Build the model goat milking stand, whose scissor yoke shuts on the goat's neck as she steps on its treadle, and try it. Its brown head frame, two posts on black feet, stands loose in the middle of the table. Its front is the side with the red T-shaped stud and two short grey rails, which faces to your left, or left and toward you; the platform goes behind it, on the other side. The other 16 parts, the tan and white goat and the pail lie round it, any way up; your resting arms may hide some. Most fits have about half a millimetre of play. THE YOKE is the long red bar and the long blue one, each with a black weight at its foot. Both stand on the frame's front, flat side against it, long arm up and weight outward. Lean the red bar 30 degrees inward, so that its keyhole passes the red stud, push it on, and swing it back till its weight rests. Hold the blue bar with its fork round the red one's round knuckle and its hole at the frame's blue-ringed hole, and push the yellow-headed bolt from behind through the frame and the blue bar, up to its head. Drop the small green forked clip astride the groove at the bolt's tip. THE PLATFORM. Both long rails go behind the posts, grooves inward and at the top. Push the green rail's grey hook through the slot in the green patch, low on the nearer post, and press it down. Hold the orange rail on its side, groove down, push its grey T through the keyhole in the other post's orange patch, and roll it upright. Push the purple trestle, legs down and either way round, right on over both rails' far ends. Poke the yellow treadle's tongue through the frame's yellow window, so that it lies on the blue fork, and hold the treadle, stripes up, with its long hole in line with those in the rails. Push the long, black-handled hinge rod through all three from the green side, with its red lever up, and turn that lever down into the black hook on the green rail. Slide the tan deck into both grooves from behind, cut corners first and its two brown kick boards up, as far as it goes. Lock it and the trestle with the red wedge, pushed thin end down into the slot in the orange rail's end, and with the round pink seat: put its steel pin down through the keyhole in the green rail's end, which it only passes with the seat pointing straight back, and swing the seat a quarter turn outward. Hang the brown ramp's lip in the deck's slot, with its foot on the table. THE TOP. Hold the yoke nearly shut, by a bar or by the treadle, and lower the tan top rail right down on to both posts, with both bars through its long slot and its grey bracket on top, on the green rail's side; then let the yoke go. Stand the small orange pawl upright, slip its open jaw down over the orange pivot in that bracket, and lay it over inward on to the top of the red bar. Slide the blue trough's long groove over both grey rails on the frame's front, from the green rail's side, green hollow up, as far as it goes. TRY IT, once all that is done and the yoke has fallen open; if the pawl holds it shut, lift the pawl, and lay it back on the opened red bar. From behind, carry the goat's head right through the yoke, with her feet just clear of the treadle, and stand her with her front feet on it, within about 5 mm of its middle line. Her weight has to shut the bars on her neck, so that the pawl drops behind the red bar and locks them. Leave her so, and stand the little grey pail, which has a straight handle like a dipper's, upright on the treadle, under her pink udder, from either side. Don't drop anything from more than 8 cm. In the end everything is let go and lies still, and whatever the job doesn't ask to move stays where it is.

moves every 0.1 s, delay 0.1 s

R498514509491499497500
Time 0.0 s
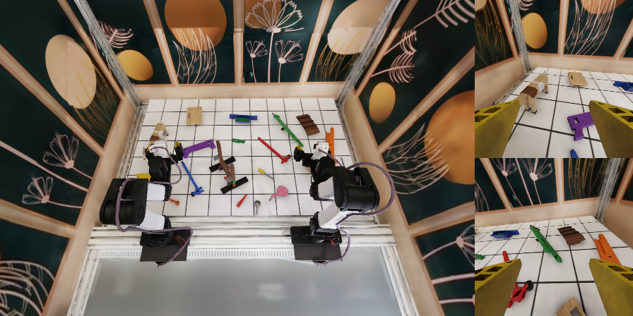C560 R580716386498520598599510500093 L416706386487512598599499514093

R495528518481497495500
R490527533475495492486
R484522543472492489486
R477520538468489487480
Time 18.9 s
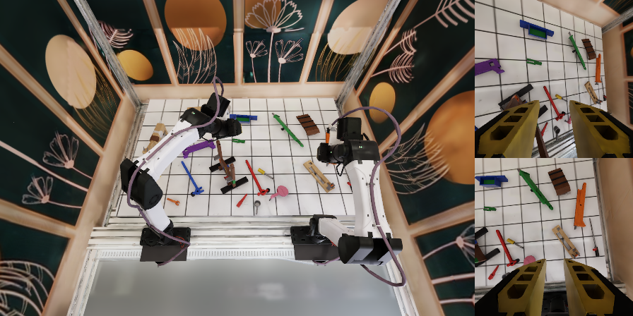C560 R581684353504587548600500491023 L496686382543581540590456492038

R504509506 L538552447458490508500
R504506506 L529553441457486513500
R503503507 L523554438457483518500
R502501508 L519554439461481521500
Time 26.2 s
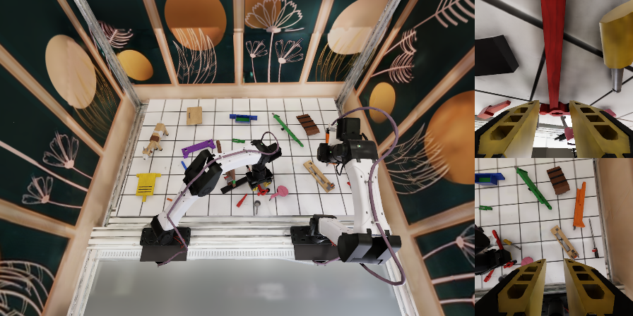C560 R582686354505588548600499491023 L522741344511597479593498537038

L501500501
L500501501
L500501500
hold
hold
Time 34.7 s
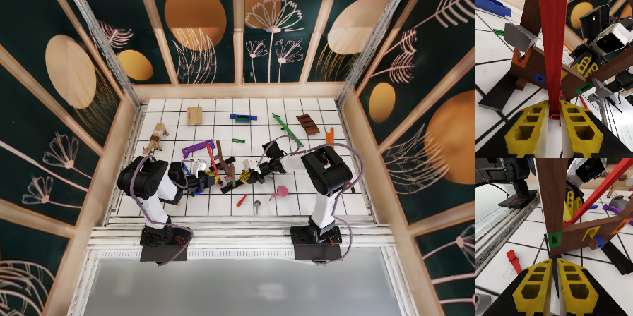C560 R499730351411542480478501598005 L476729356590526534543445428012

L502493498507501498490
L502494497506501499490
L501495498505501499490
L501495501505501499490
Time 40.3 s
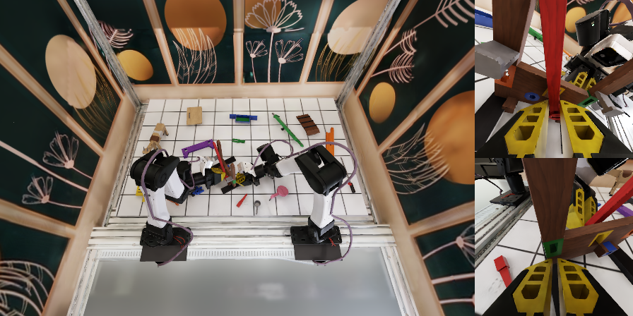C560 R494733350412544482480499598005 L484728360592520534540451423012

L502500502
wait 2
L500501501506500504490
L499502502513500508490
L499500501519500511490
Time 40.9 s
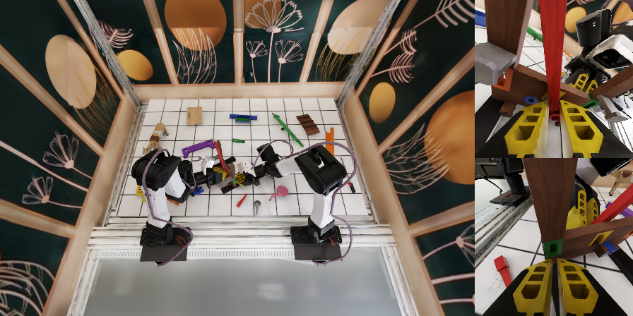C560 R494733350412544482480499598005 L485728361592520534540452422012

L499499501523499514490
L499498501526497516490
L499498501528496516490
L498497501529496517490
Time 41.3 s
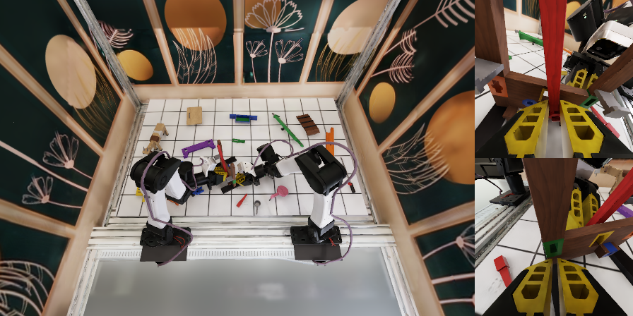C560 R494733351412544482480499598005 L486727360590522537542471414012

L498496501530496517490
L499496501529496516490
L499495500529496516490
L499495500527497515490
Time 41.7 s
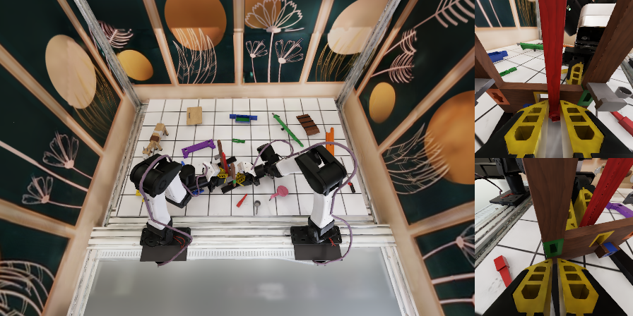C560 R494733351412544482480499598005 L487726358587523543544499410012

L499495500525497514490
L500498497520498511490
L501501495515499509490
L500501496510499506490
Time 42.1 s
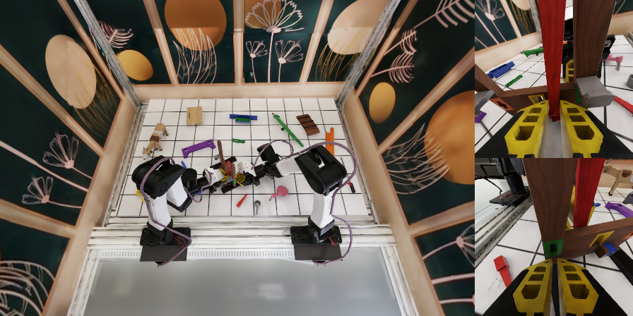C560 R494733351412544482480499598005 L487726357585524548544521413012

L499501498506500504490
L499501498504500503490
L500501498503501503490
L500501498503501503490
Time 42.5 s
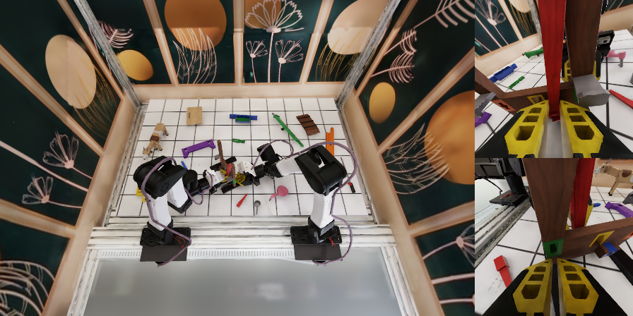C560 R494733351412544482480499598005 L487726357584523549544526414011

L499501497503501503490
L499501498503501502490
L499501498503501502490
L499501498
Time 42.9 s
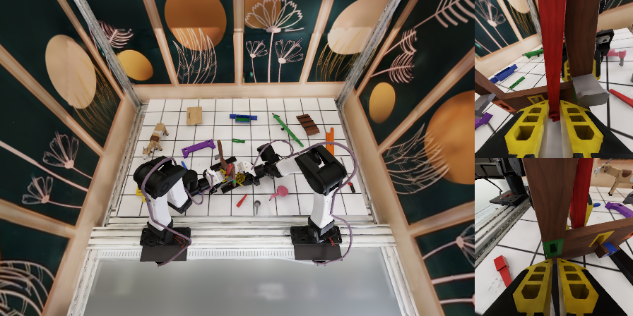C560 R494733351412544482480499598005 L487726357584523550543528414011

L499501498
L499501498
hold
hold
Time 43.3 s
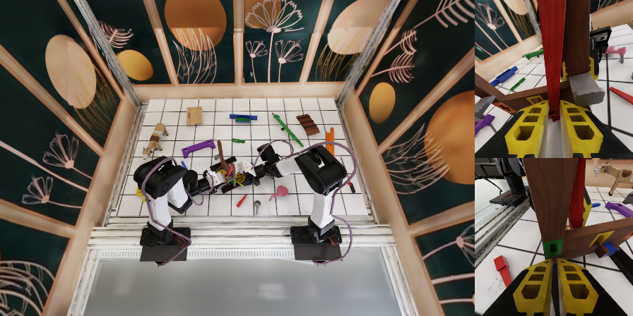C560 R494733351412544482480499598005 L488726356584523550542532415012

hold
hold
hold
L500501500498500499514
